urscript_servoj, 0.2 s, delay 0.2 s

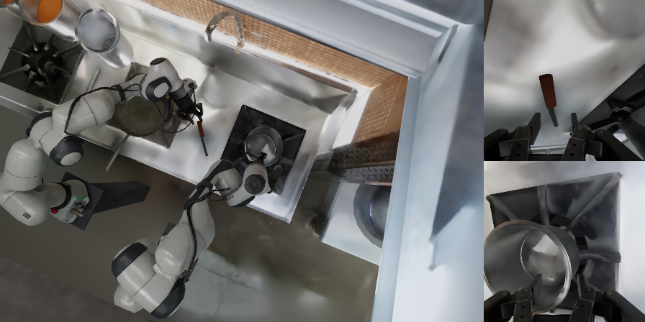R joints -24 5 4 -132 12 149 59, 549 -489 179, 24 2 -97, -97 -2 -24, 50. L joints -14 58 -14 -65 -29 111 -42, 615 -120 80, -33 -53 -78, 59 -76 27, 44. Camera 470 -450 1383, 5 3 -100, 44 -90 0
servoj([-0.4117, 0.0901, 0.0666, -2.3090, 0.2156, 2.6041, 1.0224]) # right
rq_move(109) # right
servoj([-0.2505, 1.0045, -0.2502, -1.1361, -0.5019, 1.9459, -0.7352]) # left
rq_move(128) # left

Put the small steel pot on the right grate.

servoj([-0.4133, -0.0426, 0.0610, -2.2987, 0.1651, 2.4616, 1.0822]) # right
rq_move(110) # right
servoj([-0.1834, 0.7316, -0.2548, -1.3542, -0.5337, 1.8614, -0.7716]) # left
